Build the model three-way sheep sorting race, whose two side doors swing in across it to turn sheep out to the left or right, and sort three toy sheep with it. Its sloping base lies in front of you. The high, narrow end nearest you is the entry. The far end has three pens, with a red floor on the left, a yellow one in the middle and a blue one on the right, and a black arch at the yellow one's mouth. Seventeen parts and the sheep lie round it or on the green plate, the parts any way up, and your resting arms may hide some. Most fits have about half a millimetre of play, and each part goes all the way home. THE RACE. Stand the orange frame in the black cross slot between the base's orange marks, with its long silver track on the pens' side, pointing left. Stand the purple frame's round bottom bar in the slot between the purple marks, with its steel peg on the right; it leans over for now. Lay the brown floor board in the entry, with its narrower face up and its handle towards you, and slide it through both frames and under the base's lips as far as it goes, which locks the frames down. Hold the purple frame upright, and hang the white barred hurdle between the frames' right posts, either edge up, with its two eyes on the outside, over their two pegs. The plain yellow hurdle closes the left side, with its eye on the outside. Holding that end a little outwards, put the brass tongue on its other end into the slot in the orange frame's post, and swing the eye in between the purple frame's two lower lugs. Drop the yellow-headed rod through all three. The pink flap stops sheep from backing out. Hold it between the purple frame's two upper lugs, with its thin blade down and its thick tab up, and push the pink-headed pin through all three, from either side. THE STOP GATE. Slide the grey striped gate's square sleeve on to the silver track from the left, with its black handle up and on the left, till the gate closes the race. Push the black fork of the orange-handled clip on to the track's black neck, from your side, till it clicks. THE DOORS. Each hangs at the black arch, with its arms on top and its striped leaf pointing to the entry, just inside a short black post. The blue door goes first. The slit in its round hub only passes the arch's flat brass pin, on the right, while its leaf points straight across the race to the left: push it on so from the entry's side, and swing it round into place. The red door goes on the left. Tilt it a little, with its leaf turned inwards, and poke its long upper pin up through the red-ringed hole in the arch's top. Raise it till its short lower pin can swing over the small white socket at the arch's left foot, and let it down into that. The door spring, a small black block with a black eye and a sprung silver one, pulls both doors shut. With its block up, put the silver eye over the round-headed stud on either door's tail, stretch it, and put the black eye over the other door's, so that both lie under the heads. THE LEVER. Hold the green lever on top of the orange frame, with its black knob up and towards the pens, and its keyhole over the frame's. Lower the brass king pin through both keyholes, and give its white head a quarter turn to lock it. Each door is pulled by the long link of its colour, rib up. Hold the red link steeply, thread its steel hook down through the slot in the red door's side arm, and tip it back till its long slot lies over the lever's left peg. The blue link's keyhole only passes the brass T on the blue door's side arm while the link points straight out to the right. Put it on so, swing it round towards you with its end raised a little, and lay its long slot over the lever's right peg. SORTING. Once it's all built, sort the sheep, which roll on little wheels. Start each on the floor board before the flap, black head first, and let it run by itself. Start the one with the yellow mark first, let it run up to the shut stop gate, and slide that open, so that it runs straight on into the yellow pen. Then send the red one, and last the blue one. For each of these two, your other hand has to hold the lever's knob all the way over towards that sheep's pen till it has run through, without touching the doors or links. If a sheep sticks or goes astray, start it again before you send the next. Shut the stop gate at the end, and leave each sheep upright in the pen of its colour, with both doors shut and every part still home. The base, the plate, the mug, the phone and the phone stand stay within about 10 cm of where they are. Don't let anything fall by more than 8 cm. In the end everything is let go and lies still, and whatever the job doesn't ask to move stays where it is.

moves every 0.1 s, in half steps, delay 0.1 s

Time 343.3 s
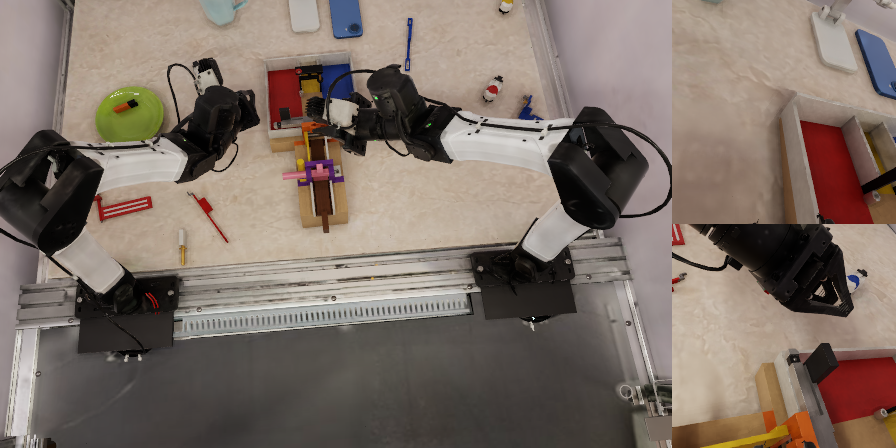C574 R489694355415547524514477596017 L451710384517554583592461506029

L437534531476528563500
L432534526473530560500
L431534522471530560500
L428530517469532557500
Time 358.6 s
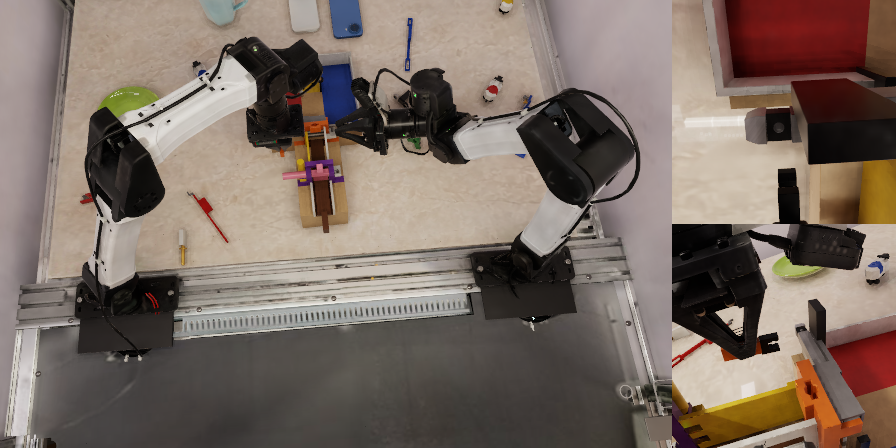C574 R500700357403525506513525596017 L472708350500600496600500510007

L497498506
hold
hold
hold
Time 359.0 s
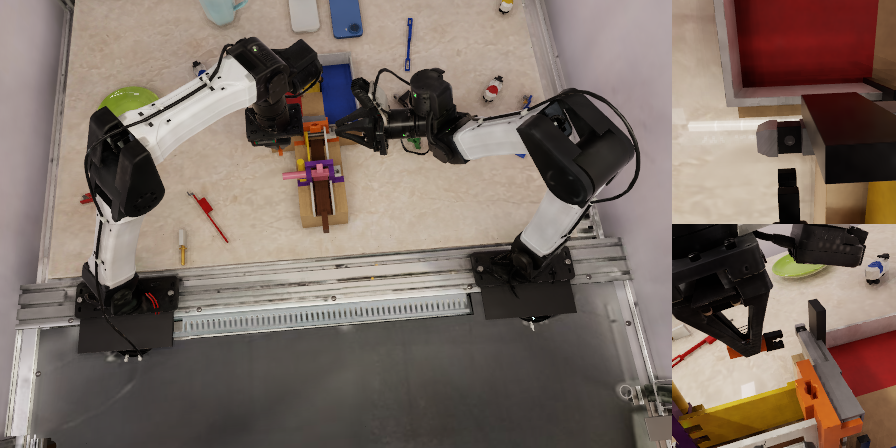C574 R500700357403525506513525596017 L472708351499600497600501510007

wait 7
L502498502
L501498506
L501500506
hold
L498500500500500500494
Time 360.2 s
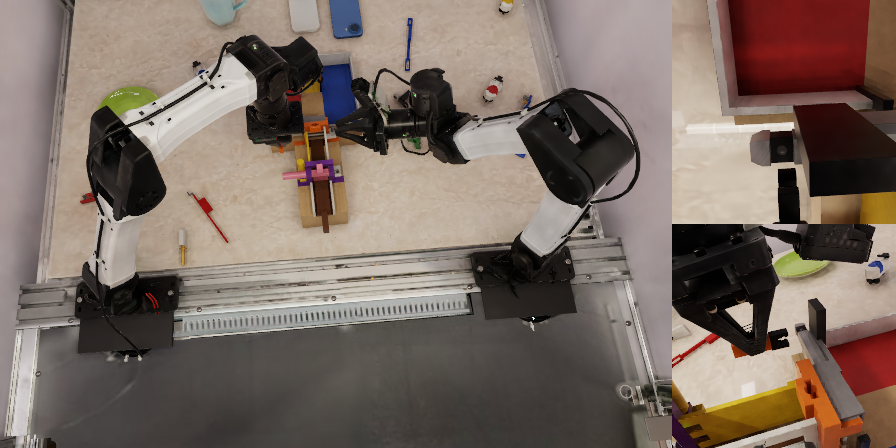C574 R500700357403525506513525596017 L472708352500600498600500510007

L498500500
L498500502
L497500506
L499500508502500500494
L498500510
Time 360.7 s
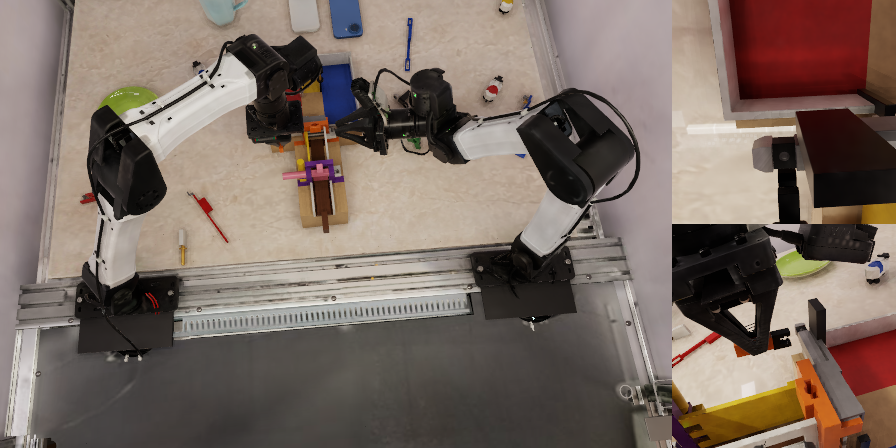C574 R500700357403525506513525596017 L472708353500600498600500510007

L501500506
L499500504
hold
hold
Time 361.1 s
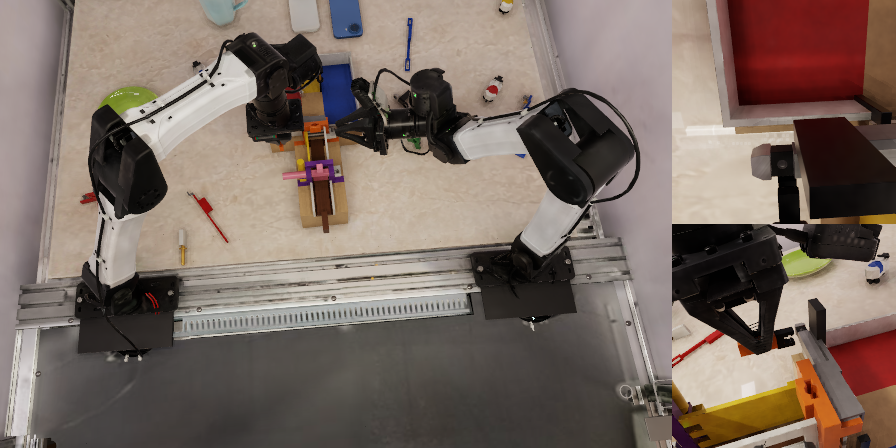C574 R500700357403525506513525596017 L472709354500600498600500510007

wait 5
L498500502
L497500504
hold
hold
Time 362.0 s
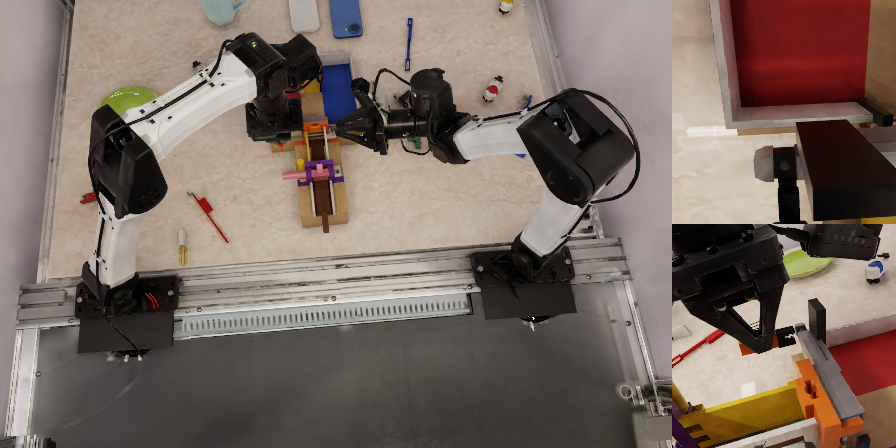C574 R500700357403525506513525596017 L472708354500600499600500510007

L499502504
hold
L498502502
hold
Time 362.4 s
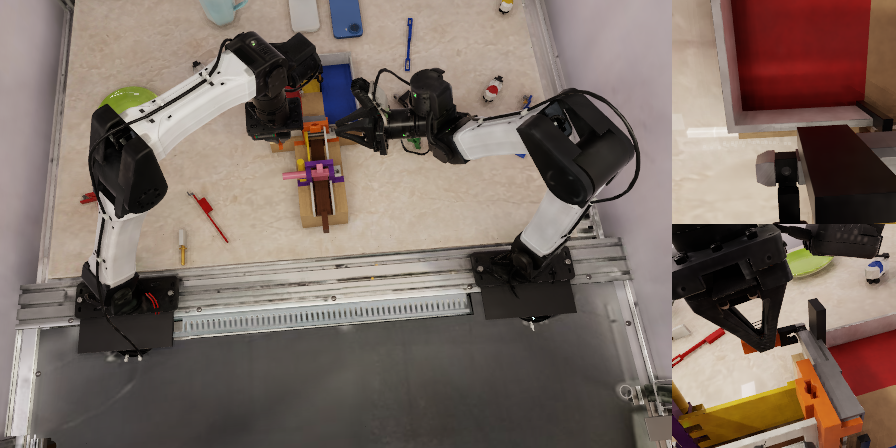C574 R500700357403525506513525596017 L472709355500600499600500510007

hold
L498500500
L498500500
L498502502
L496500501
L496500501
L496502501
L496502501
L496502501
L497502504
L497502504
hold
L499502504
L499502504
L499502504
hold
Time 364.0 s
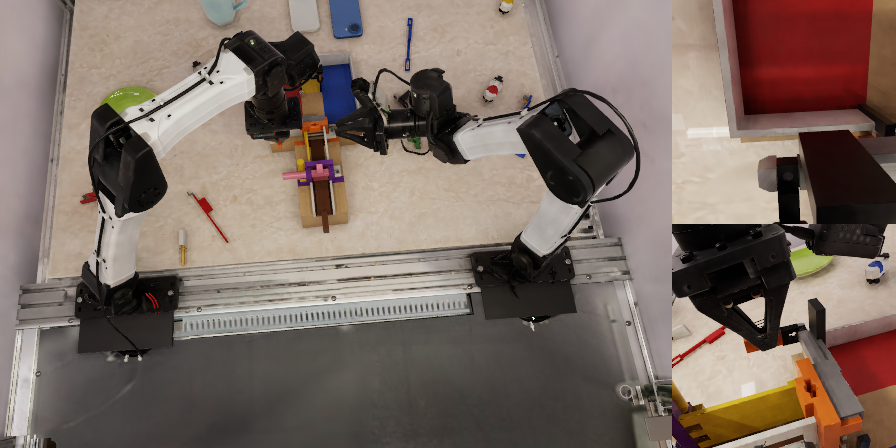C574 R500700357403525506513525596017 L471709355500600498600500510007

hold
hold
hold
hold
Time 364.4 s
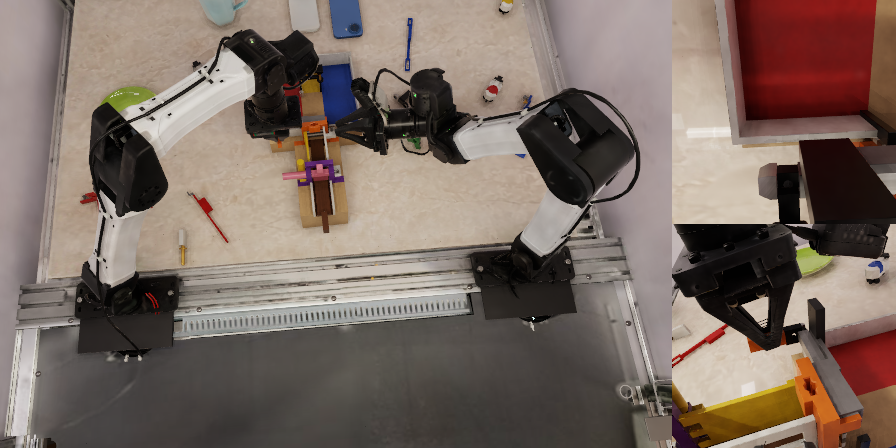C574 R500700357403525506513525596017 L471709356500600498599500510007

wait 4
L502500500498502500494
L502500502
L501500504
L501500504
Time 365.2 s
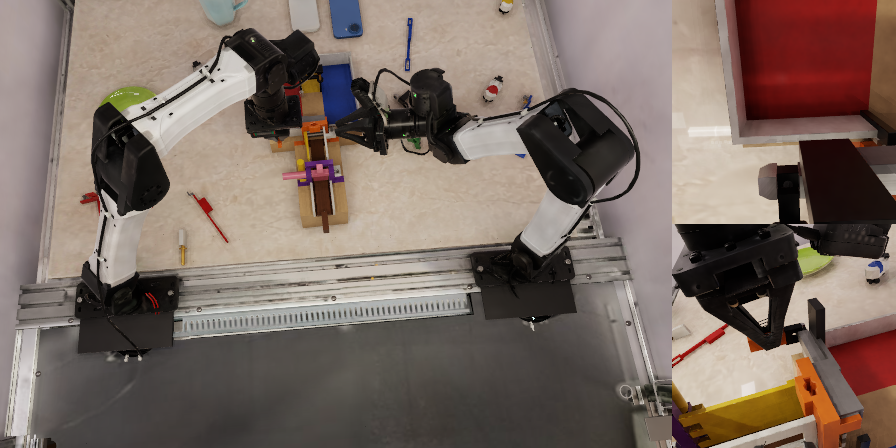C574 R500700357403525506513525596017 L471709356499600498600501510007

L501502506501502496494
L501502508
L500502510
L500502510499500494494
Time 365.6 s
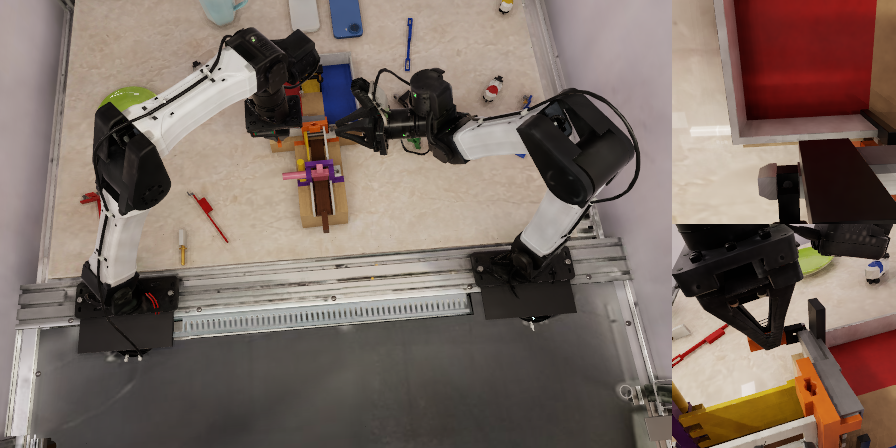C574 R500700357403525506513525596017 L471709356499600497600501509007

L500504512499498494494
L500504512499498494494
L500504512
L500504512
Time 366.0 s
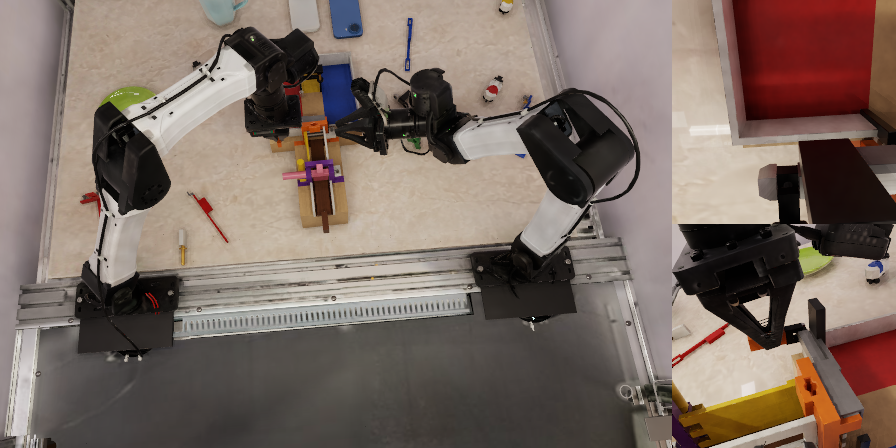C574 R500700357403525506513525596017 L471709356500600497600501508007

L500504512
L500504512
L500504510
L501504508
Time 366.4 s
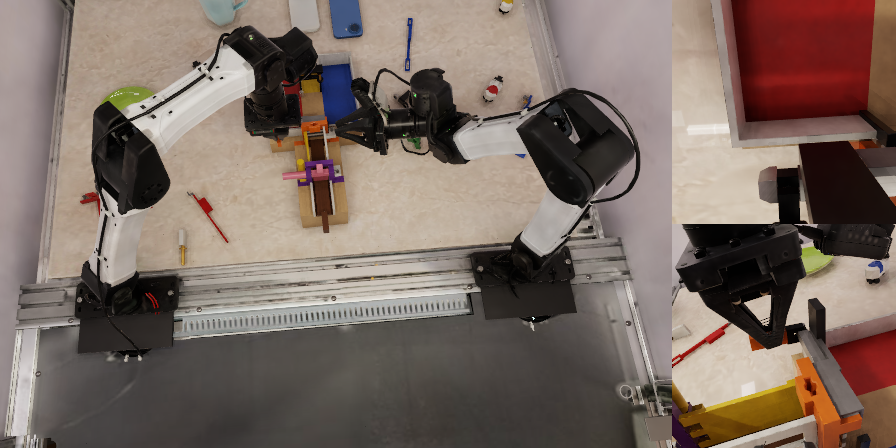C574 R500700357403525506513525596017 L471709356501600496600499509007

L499502504
L500502502
hold
L500502502502500500514
L500502502502500500512
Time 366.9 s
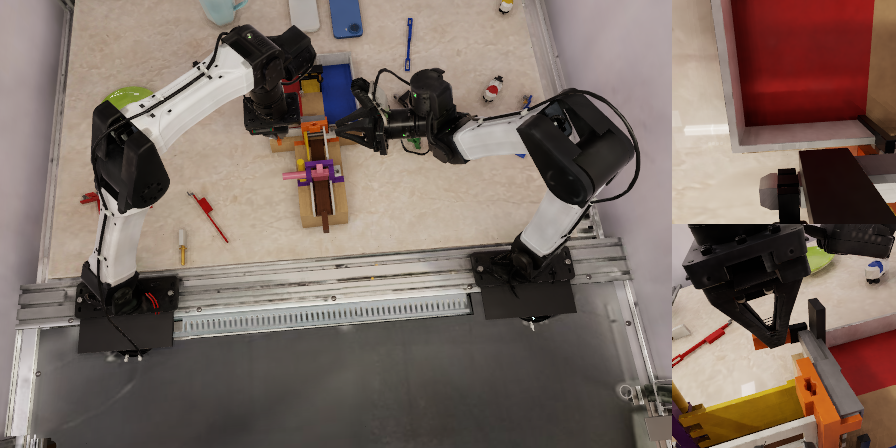C574 R500700357403525506513525596017 L471709357502600496600499509007

L500502500502500500510
L501500494
L506498489
L506496487
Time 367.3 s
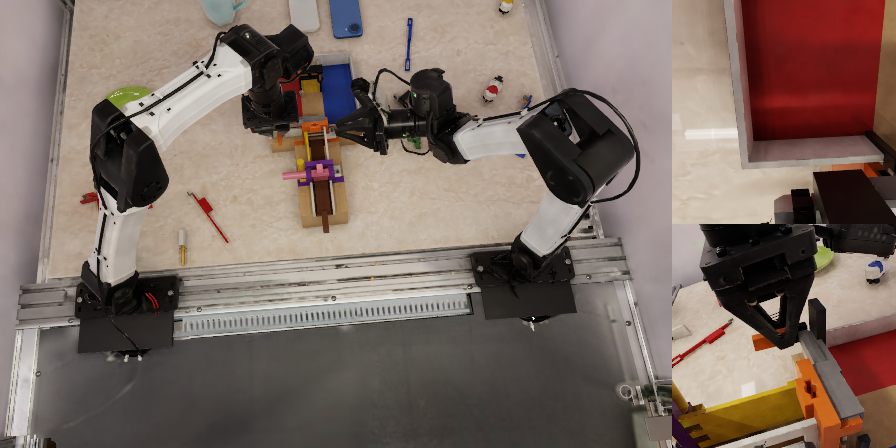C574 R500700357403525506513525596017 L470710359501600498599499511018

R507516526498508491525 L506464489
R517530550495516481525 L503436492
R522540569493520474517 L501414494
R530536593494528466500 L499432492
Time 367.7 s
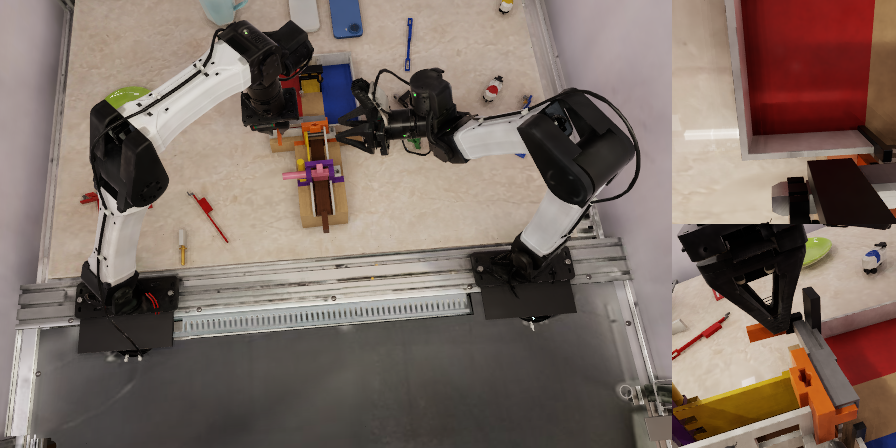C574 R501702358405529508516527595041 L471705360503600500599497511018

R534534600495530460500 L491472482491502506500
R529536576494524466500 L488506477486502510500
R540542570491526460500 L491510482488502508500
R550546570490528455500 L496504487493502505500
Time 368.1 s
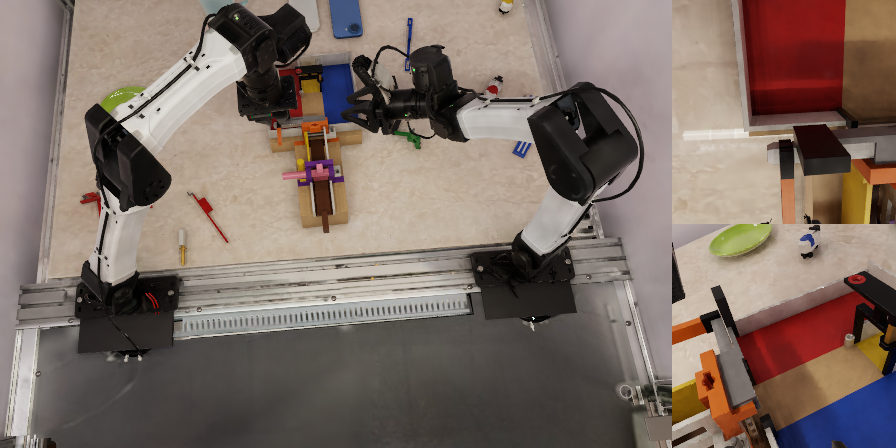C574 R505703371411541520531524592042 L471699359503600500599498511018

R542538559491522462500 L500496490
R555532563493524458500 L501496492
R566534559490524453500 L503498494
R581534560488524445500 L503502494
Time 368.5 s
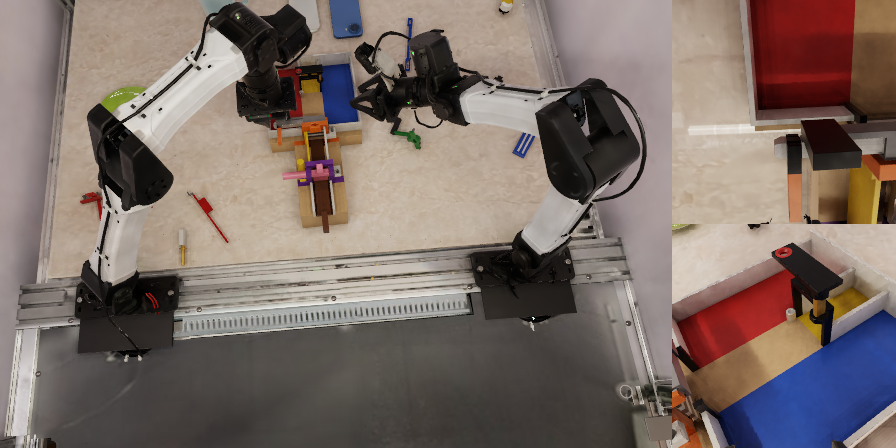C574 R511706379422556528545520587042 L470699359501600498599499510018

R592528562488524443500 L505504497
R603532547487522441500 L504502499
R610538532483520440500
R585538516484512452500
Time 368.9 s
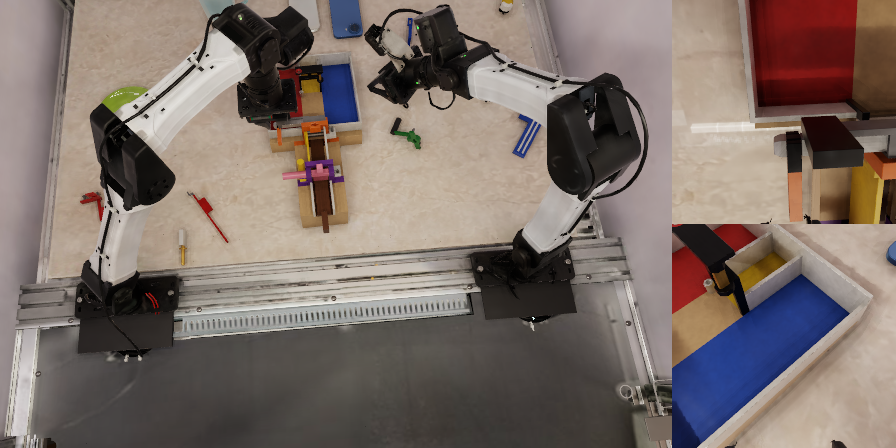C574 R522706388440572534559511580042 L470700358500600497600500510018

R586534510482510454500
R592530507482508454500
R576524508485508461500
R586520508485508459500
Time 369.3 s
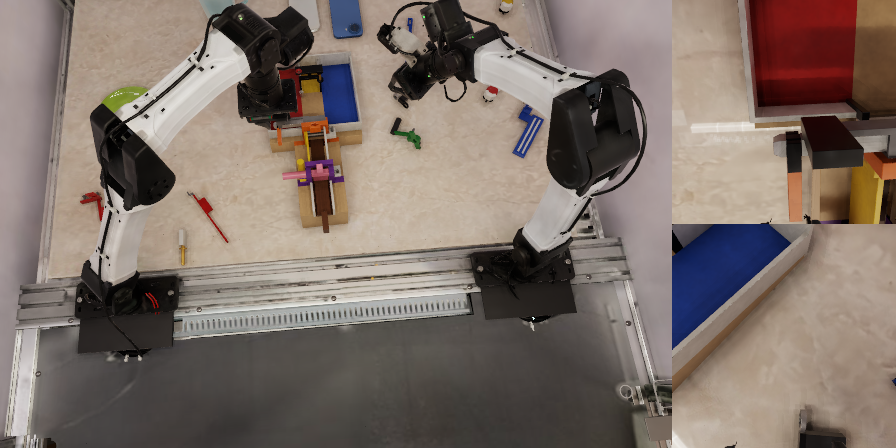C574 R535709390460586532565502576042 L470700358500600497600500510018

R591520501482506456500
R577518500483504462500
R588518498481504458500
R595520491480502456500
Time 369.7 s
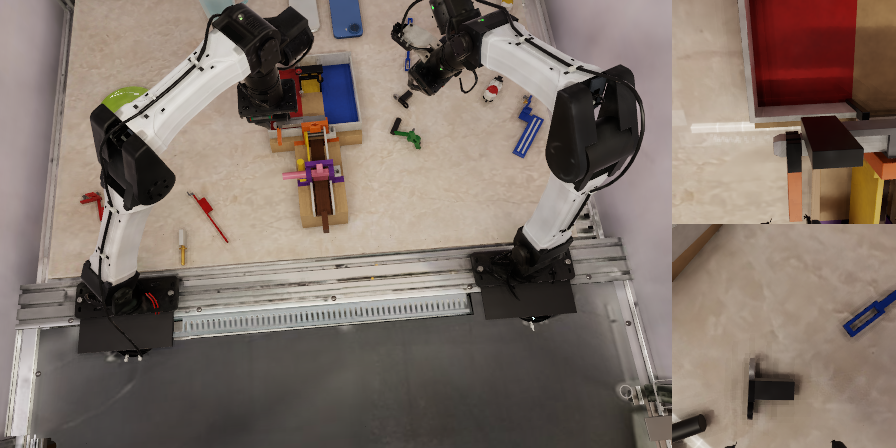C574 R545709390474592528567497574042 L470700358500600497600500510018

R579518490481500462500
R590516486479500460500
R597514483475500457500
R582512485478500463500
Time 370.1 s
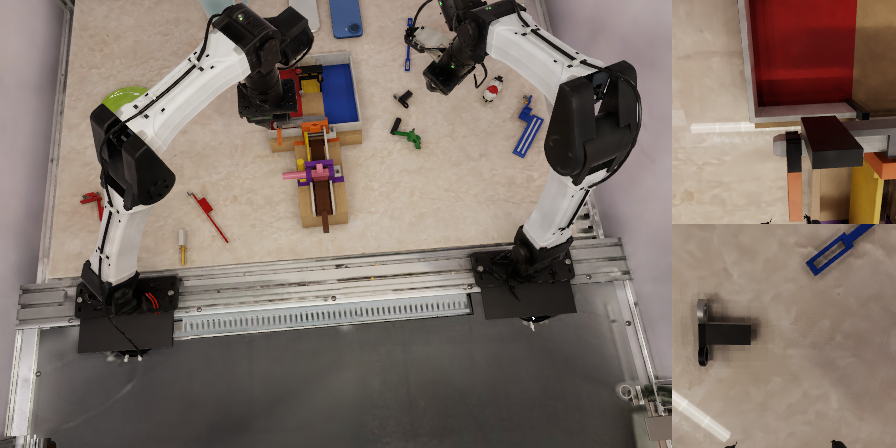C574 R554711389488597522567492574042 L470700358500600497600500510018

R589512480475498461500
R595514473471496458500
R580510476474496463500
R589508472471494460500
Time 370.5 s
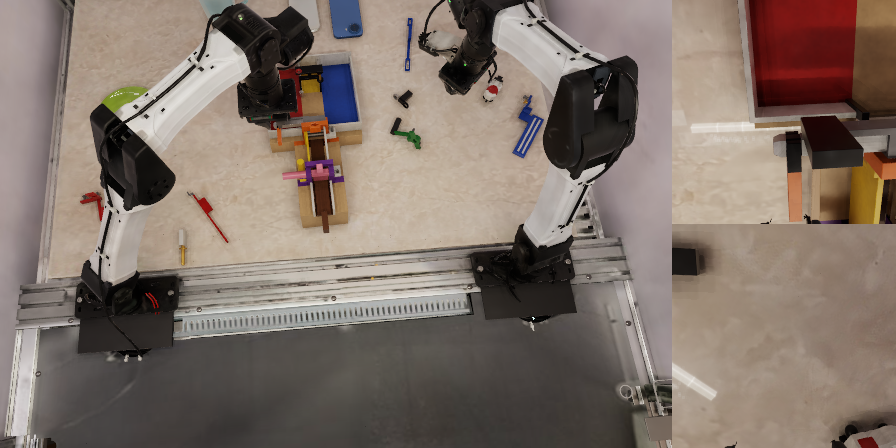C574 R565711388503599514565488575042 L470700358500600497600500510018

R594504466467494457500
R581502470472494464500
R585498471470494464500
R587496467466494463500
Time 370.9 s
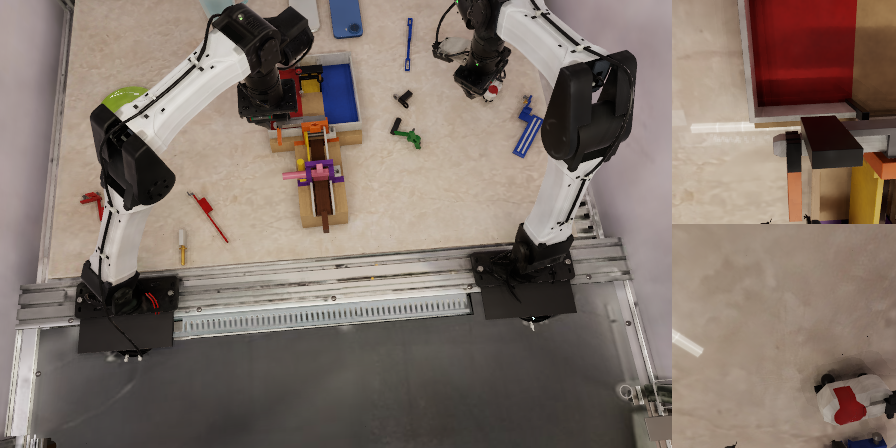C574 R575712385517598504562486577042 L470700358500600497600500510018

R592490466462492463500
R590488466462492464500
R580486462463490467500
R563486465469490472500
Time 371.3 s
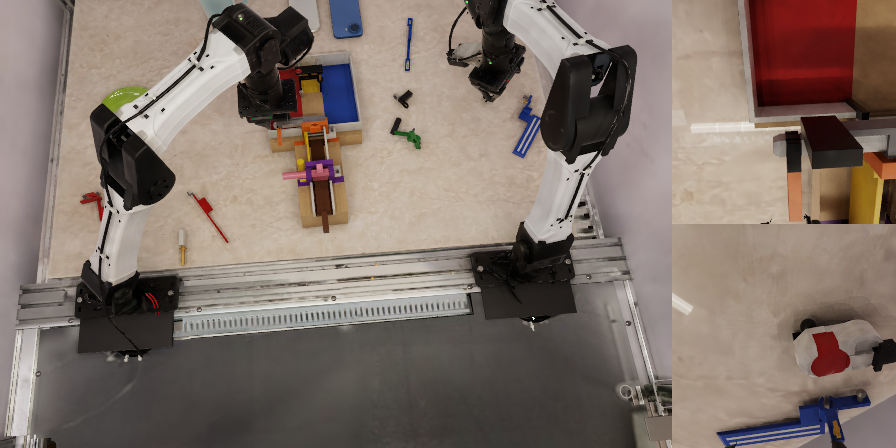C574 R587711382531595492558487580042 L470700358500600497600500510018

R552486469472492476500
R547488474473492479500
R547490478475494481500
R544490480477494482500
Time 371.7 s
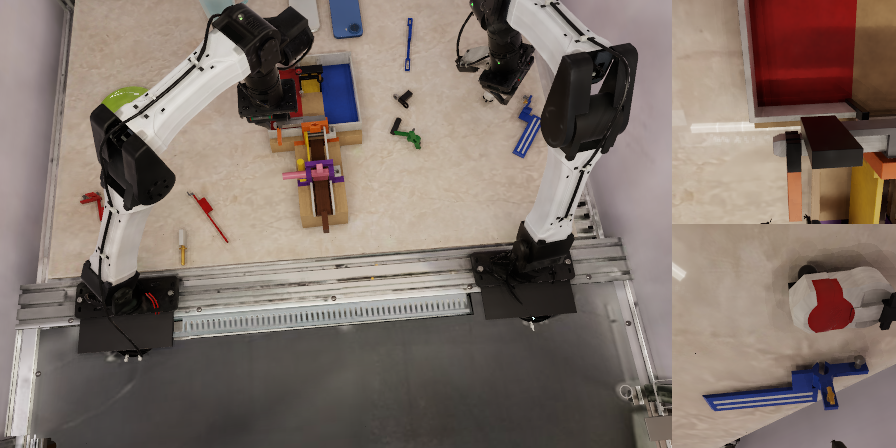C574 R591709380537592487555489583042 L470700358500600497600500510018

R540490479477496483500
R538488481479496484500
R536488480479496484500
R534490480481496484500
